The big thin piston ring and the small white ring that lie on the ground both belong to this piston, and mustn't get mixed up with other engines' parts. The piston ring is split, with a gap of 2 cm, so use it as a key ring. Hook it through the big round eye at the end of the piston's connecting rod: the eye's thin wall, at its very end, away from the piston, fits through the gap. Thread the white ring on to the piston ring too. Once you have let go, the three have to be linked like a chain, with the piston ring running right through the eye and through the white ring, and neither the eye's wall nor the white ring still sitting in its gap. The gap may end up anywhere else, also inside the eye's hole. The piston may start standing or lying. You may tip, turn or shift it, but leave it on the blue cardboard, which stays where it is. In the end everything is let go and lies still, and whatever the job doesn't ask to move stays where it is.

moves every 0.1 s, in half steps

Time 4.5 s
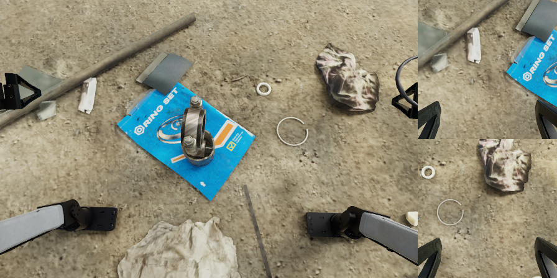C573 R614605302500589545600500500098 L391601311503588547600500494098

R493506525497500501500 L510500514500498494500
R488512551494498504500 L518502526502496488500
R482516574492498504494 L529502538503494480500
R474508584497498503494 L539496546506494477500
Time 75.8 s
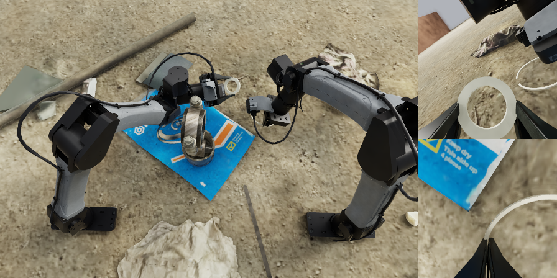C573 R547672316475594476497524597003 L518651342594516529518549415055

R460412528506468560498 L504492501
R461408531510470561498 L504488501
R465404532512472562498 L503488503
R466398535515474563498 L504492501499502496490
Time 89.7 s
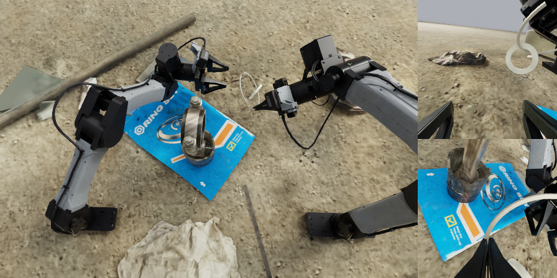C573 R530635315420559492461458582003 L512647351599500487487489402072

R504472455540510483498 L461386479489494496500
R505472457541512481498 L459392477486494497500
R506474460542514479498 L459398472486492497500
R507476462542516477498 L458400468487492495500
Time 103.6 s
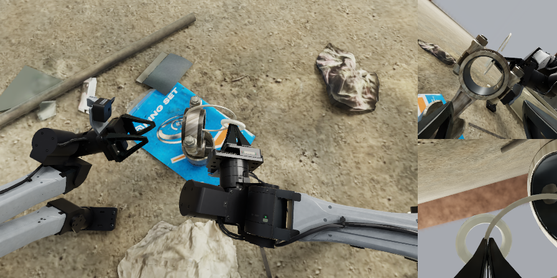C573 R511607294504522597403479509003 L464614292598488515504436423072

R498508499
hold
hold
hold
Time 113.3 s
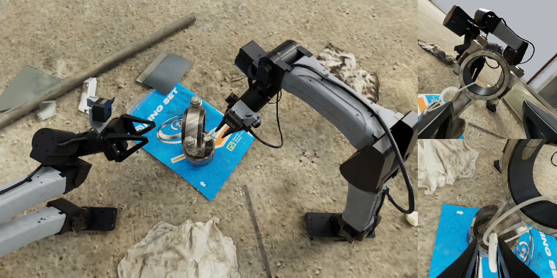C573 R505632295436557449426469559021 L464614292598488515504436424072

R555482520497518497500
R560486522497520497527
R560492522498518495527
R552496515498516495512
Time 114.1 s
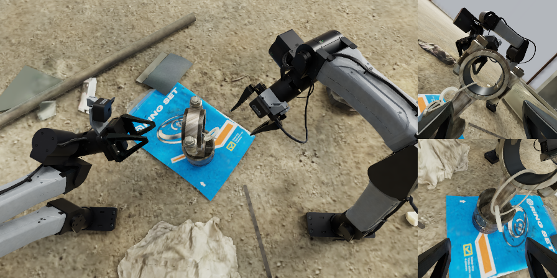C573 R519628302429557459435471570078 L464614292598488515504436424072

R527500501499506497500
R525502501
R525502501499504497500
R526504503499506497500
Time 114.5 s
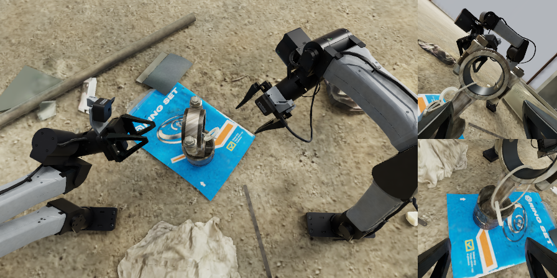C573 R521628303428557460437471572078 L464614292598488515504436424072

R523502500
R518504498
R513504494
R511506493
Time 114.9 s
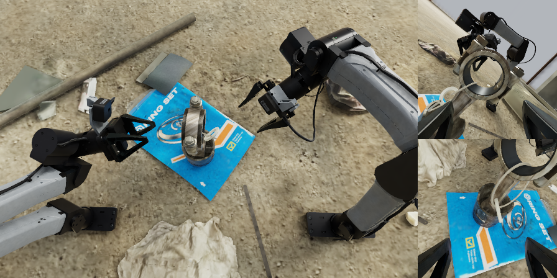C573 R523627304428558462438471573078 L464614292598488515504436424072

R511506493
R511504493
R510504495
R508502496
R505502498
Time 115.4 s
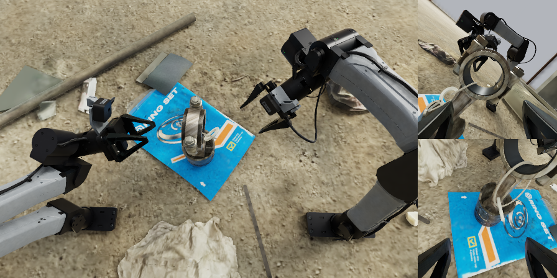C573 R524628303428558462438471573078 L464614292598488515504436424072

hold
hold
hold
hold
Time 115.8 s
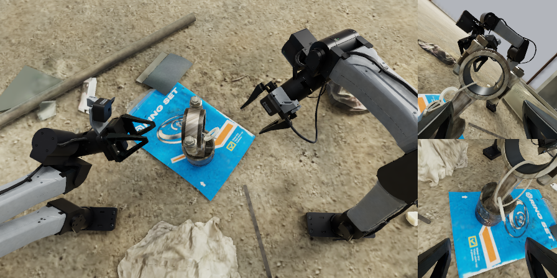C573 R524628303428558462438472573078 L464614292598488515504436424072

hold
hold
hold
hold
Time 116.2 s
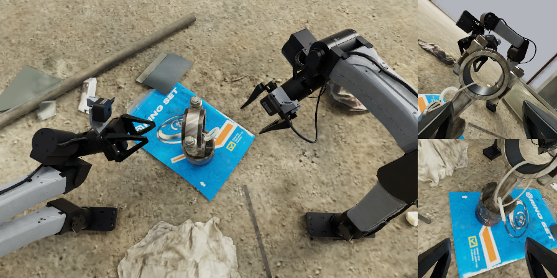C573 R524628303428558461438472573078 L464614292598488515504436424072

hold
hold
hold
hold
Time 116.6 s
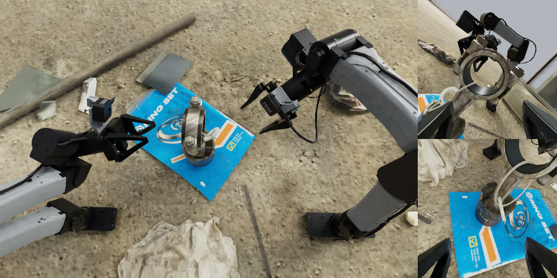C573 R524628303428558461438472573078 L464614292598488515504436424072

done
